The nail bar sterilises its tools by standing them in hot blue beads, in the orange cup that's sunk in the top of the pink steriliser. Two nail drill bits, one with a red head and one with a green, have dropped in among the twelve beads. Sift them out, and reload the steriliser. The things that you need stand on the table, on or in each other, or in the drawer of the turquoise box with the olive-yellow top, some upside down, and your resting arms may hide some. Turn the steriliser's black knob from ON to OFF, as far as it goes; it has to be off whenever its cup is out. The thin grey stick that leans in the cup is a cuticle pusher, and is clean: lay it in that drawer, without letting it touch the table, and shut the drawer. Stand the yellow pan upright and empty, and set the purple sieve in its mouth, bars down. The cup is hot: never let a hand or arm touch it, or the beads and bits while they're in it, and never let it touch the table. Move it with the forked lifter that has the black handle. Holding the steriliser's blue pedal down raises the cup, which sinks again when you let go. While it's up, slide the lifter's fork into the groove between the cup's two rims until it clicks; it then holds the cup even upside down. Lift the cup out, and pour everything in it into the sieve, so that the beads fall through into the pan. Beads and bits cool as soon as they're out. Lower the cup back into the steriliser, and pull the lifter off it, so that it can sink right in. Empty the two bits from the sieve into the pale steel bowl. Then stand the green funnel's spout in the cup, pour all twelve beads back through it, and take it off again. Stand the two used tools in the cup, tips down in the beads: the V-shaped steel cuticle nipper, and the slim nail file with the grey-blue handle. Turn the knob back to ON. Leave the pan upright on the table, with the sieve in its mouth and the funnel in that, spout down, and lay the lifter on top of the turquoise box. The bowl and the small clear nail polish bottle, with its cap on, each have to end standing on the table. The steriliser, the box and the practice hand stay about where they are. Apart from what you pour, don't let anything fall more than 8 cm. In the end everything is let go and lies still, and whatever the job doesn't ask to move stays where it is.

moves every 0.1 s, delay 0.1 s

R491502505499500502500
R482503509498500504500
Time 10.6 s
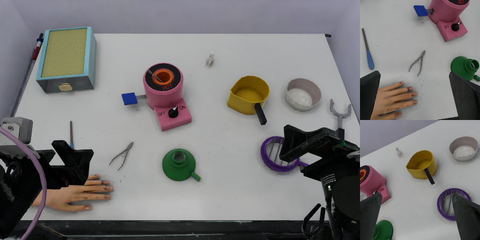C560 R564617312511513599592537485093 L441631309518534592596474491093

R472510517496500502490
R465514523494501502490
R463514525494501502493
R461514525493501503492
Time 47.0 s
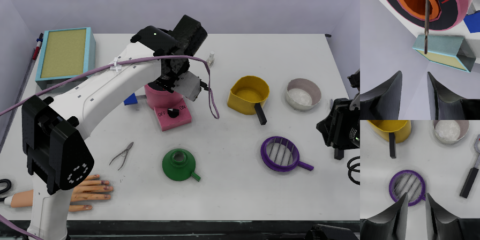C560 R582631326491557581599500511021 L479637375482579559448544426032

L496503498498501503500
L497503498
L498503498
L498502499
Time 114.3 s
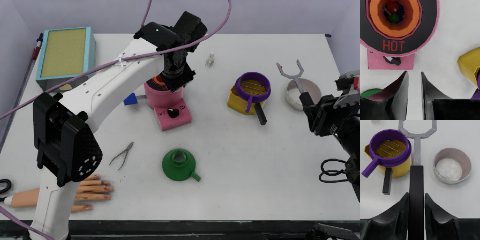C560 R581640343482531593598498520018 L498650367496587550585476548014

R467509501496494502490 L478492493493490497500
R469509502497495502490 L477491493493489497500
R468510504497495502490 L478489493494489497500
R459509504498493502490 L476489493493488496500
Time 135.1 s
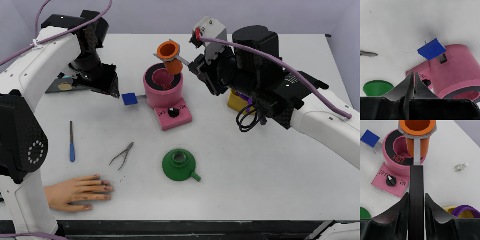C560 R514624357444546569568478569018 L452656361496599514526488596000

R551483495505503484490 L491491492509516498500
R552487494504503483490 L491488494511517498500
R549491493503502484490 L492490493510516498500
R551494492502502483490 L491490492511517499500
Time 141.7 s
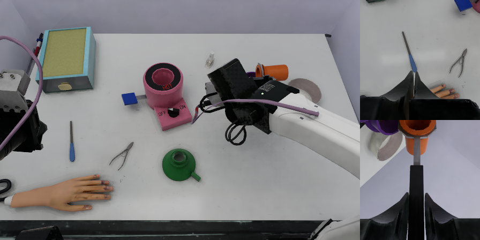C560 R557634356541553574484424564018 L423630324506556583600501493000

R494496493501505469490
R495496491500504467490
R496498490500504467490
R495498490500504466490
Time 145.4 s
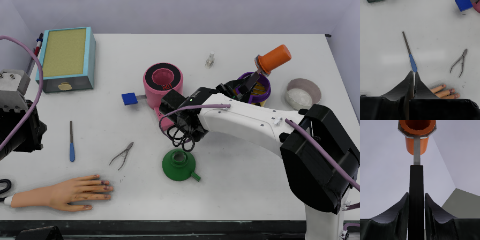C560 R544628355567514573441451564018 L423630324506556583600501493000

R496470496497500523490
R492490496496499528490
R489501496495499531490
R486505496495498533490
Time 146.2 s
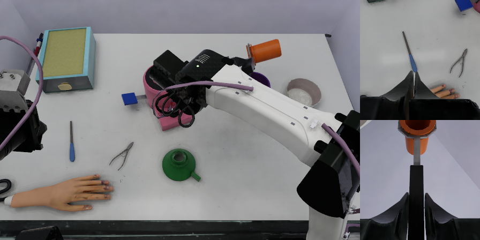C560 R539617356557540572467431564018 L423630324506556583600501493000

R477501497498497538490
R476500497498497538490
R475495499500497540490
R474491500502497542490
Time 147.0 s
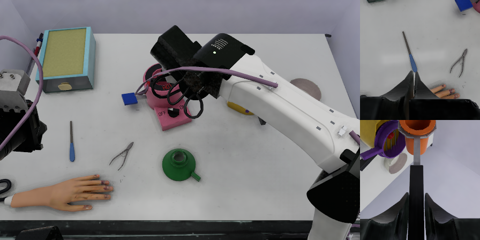C560 R530620355528565570506426566018 L423630324506556583600501493000

R468485505503496545490
R467485505504496544490
R466486505503495543490
R464485505504495543490
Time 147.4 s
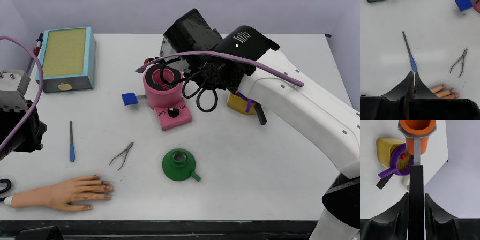C560 R527619356512570571527429565018 L423630324506556583600501493000

R463483506504494544490
R463480506505494545490
R462476506506494546490
R460471507507493546490
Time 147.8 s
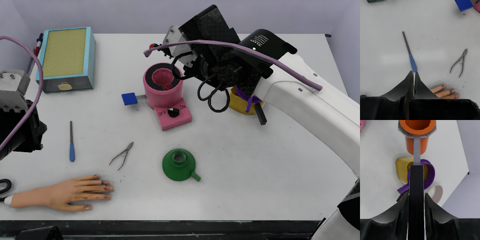C560 R523622356492571570549441565018 L423630324506556583600501493000

R459468507508493546490
R458466507508492546490
R458464507509492546490
R459461507509492546490
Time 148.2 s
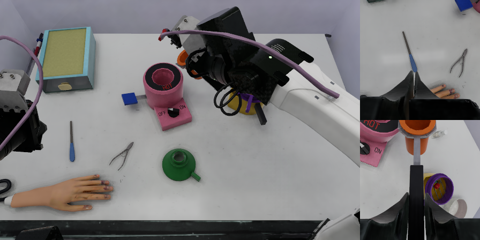C560 R519623356474566571565458563018 L423630324506556583600501493000

R459458506510491546490
R460454506512491546490
R462451506513491546490
R466460504512491540490
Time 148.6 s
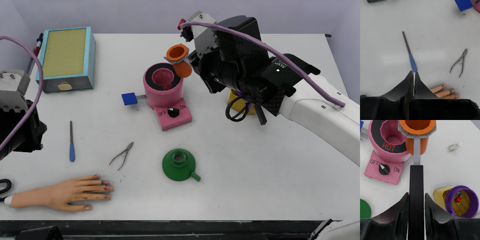C560 R514625357459556572576478561018 L423630324506556583600501493000

R471469502511491535490
R474480501511490528490
R476485500511490523490
R477482501512490519490
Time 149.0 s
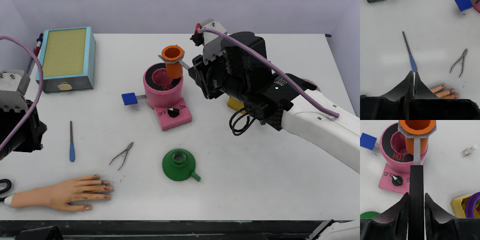C560 R512631357452549573581493558018 L423630324506556583600501493000

R478477502513490518490
R481477501512490515490
R482479500510490514490
R483480499509490512490
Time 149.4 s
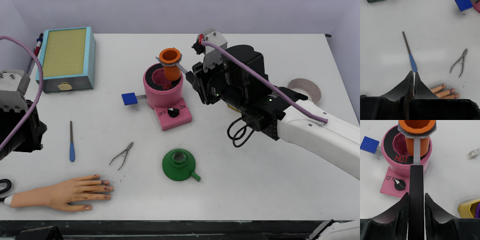C560 R510635358449543574581496558018 L423630324506556583600501493000

R484481498508490511490
R484483498508490510490
R485485498507490510490
R485487498507490510490
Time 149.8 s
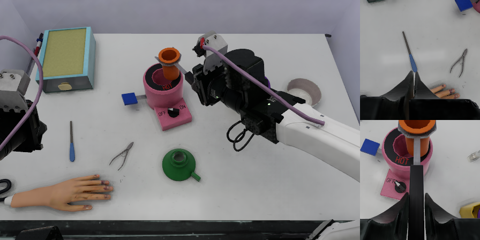C560 R510636358448541575581497558018 L423630324506556583600501493000

R485489497506490509490
R485488497506490509490
R485487497505490508490
R486486497505490508490
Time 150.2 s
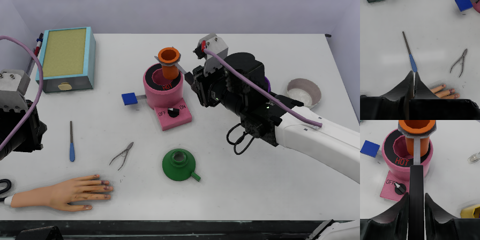C560 R510636358447539576581497558018 L423630324506556583600501493000

R486486496505490507490
R486486496505490507490
R486486496504490507490
R486485497504491507490
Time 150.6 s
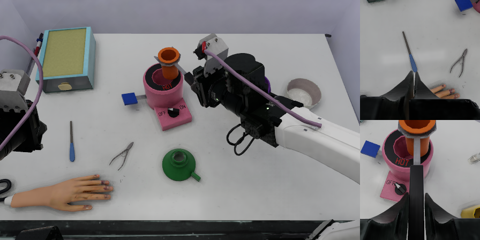C560 R510637358446538575581497559018 L423630324506556583600501493000

R487485497504491506490
R488486497504493506490
R490486498504494505490
R493487500504496504490
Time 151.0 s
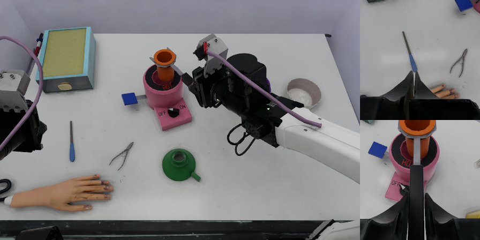C560 R508636357441536572577500563018 L423630324506556583600501493000

R495488501504498503490
R498490502503500502490
R500493502
R501495501
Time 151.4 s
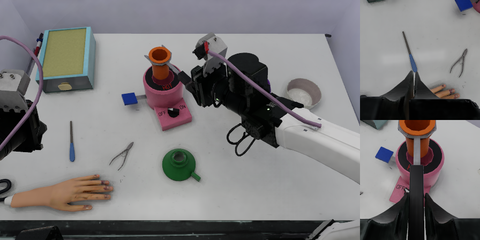C560 R506634357438532571575500566018 L423630324506556583600501493000

R502496501
R502497501
R501497501
R501497500
R501497500
R501497500
R501498500
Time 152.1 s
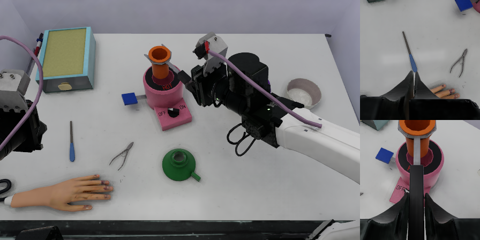C560 R506634357438532571575500566018 L423630324506556583600501493000

hold
hold
hold
hold
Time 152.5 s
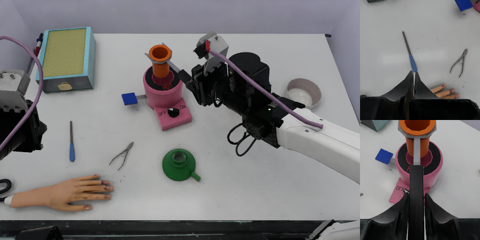C560 R506633357438531572576500565018 L423630324506556583600501493000

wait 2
R500503500
R501505500
R501512500
R502518500
R502528500
R502535501
R501537502
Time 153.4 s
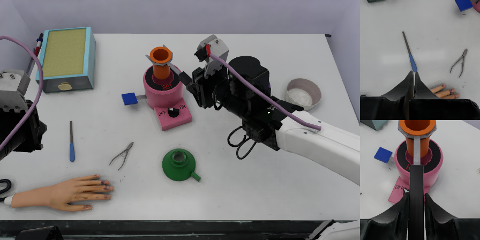C560 R507636357438531572576500565018 L423630324506556583600501493000

R500537503
R500536503
R500533503
R499530503
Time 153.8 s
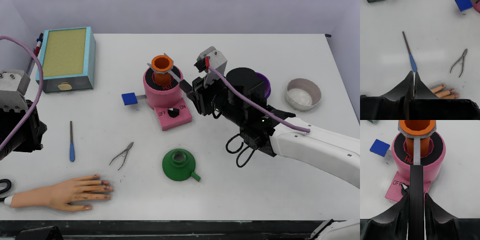C560 R507643357438531572576500565018 L423630324506556583600501493000

R500528503
R500525502
R501525501
R501525500
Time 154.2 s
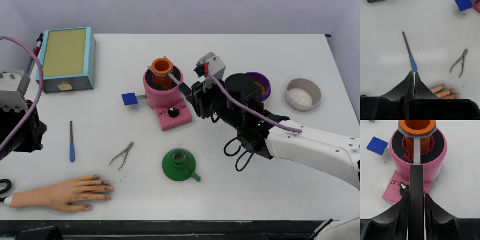C560 R507647357438530573576500565018 L423630324506556583600501493000

R501526500
R501526500498499498490
R501526500498499498490
R501526499
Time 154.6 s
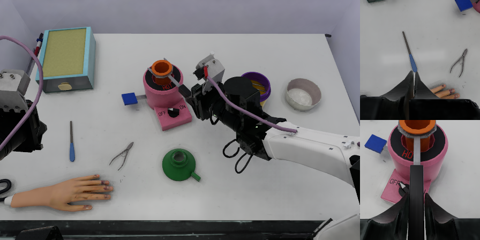C560 R506650358438530573576500565018 L423630324506556583600501493000

R502523499
R502521498498499498490
R502518499
R502517499
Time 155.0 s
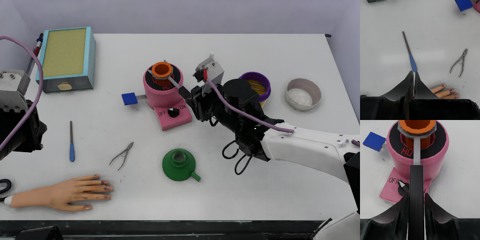C560 R506651358438530573576500565018 L423630324506556583600501493000

R502517499
R502517499
R502516499498499498490
R502512499
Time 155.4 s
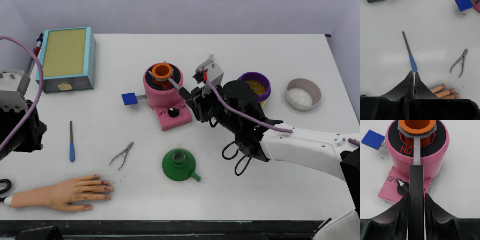C560 R507654358438531572576500565018 L423630324506556583600501493000

R500505499
hold
hold
hold
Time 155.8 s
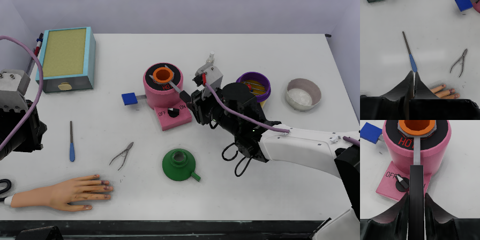C560 R507656358438532572576499565018 L423630324506556583600501493000

R501499498
R503499496
R508499490
R512499485
R517499479
R520498476
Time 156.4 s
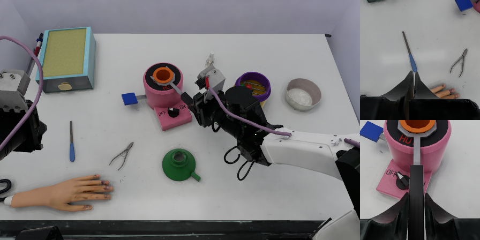C560 R509656356438531572575499566018 L423630324506556583600501493000

R520498476
R520498476
R516490480
R512482483
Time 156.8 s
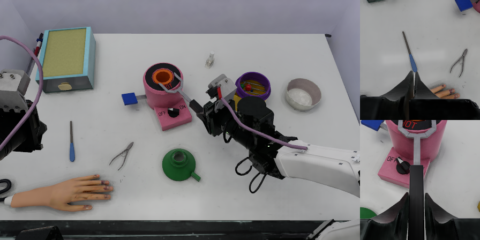C560 R515656349438530573576499565018 L423630324506556583600501493000

R508472487
R506468488495499498490
R505473491494500497490
R503475494494500497490
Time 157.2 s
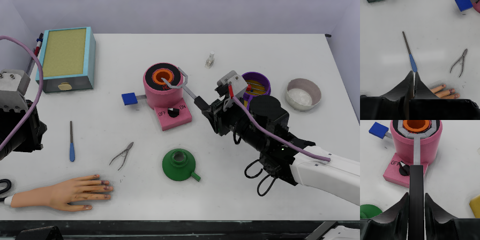C560 R517646347438527573576499565018 L423630324506556583600501493000

R503489494494500497490
R503501493493500496490
R503505494494500497490
R502502495495500498490
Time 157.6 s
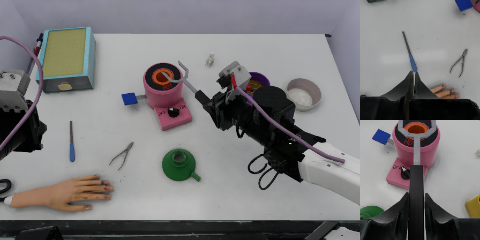C560 R517641346438528573576499565018 L423630324506556583600501493000

R501499496497500499490
R501498496497500499490
R501497497
R500497498
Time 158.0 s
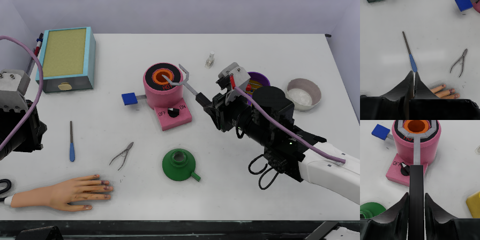C560 R518642346438531573576499565018 L423630324506556583600501493000

R500498498
R500502499
R499502499
hold
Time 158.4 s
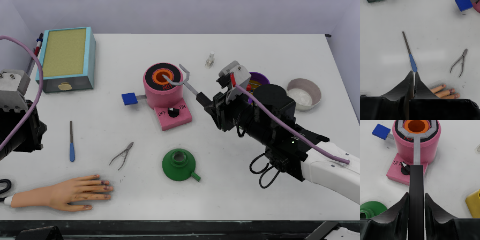C560 R518641345439532572576499565018 L423630324506556583600501493000

hold
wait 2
R506506509500508500490
R513512518500517500490
R515510523500524500490
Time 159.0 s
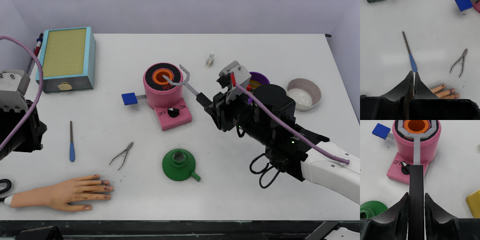C560 R518641346440532573577500563018 L423630324506556583600501493000

R516506526500528500490
R513498524501529500490
R513491524502530501490
R514491523502530501490
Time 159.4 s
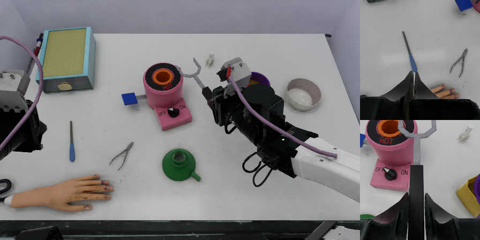C560 R521643351455533583588500548018 L423630324506556583600501493000

R515496521501530500490
R514506520500528500490
R512512519501525501490
R512530514500521499490
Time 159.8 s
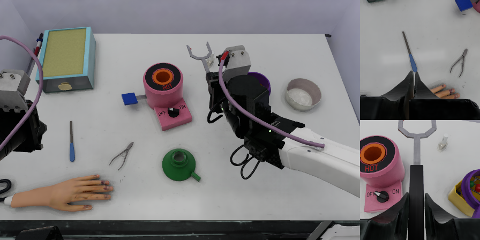C560 R522638358477529593597503523018 L423630324506556583600501493000

R511542511500517499490
R508535507501512499490
R507539504501509499490
R508544501500508499490
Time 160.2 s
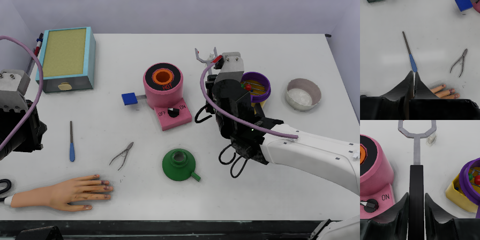C560 R524647362490530595599502510018 L423630324506556583600501493000

R507551500500507498490
R508546498499506498490
R508545498500505498490
R507540499501505499490
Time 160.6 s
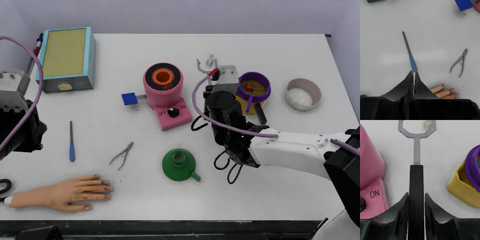C560 R524660363494532594600501506018 L423630324506556583600501493000

R507541499502505499490
R508541497501505498490
R509531496501505498490
R508523496502504499490
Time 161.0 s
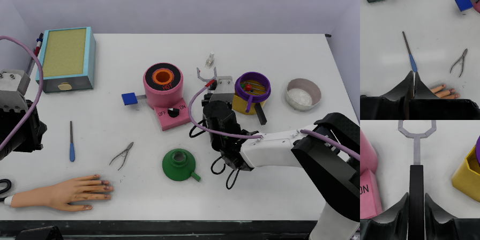C560 R524671364495533594600501505018 L423630324506556583600501493000

R507519496502504499490
R508521495501504498490
R509523493500504497490
R509523493499503497490
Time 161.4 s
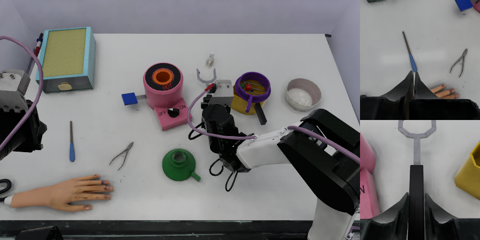C560 R524674365496531595600502504018 L423630324506556583600501493000

R509521492499503497490
R509520492499503497490
R509520492499503497490
R509520492499503497490
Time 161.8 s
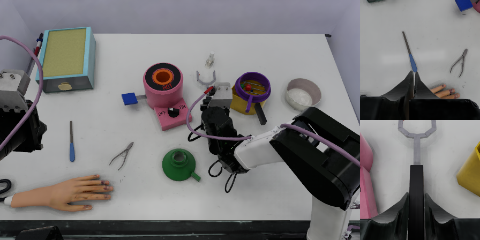C560 R524676365496531595600502503018 L423630324506556583600501493000

R510518491499503497490
R510516491499503497490
R510514491499503497490
R509513491499503497490
